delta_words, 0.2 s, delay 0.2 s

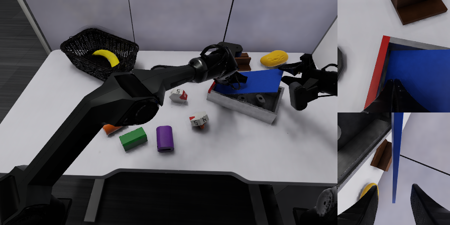R 358 406 487, -42 41 81, -41 -88 22, 36. L 194 484 551, 21 77 60, 94 0 -33, 0. Camera 536, -1 77 63, 100 1 0

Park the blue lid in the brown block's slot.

R left 5 down 7 away 13 cw 1 close 1 L left 2 down 9 near 4 tipnear 1 tipleft 1
